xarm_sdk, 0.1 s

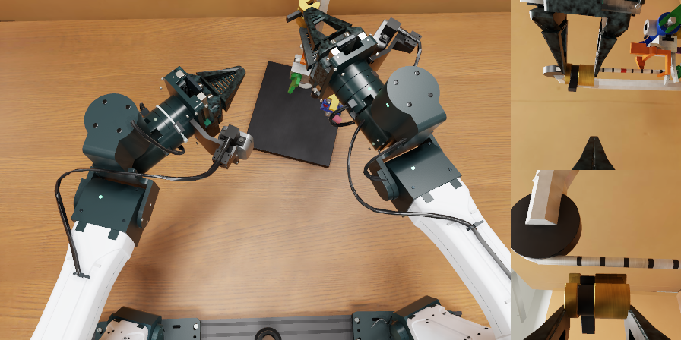R 407 -44 435, 86 51 7, 6 3 -100, 37. L 346 57 417, 65 -76 1, -1 -1 -100, 0. Camera 34 43 928, 32 -1 -95, -3 -100 0
right.set_servo_cartesian([407.5, -44.1, 435.5, -85.8, -0.2, -59.2])
right.set_gripper_position(338)
left.set_servo_cartesian([345.6, 57.3, 417.3, -89.7, -0.7, -139.8])
left.set_gripper_position(0)

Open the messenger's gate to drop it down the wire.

right.set_servo_cartesian([412.6, -46.3, 418.9, -87.7, 0.4, -59.8])
right.set_gripper_position(0)
left.set_servo_cartesian([345.6, 57.4, 417.4, -89.7, -0.7, -139.8])
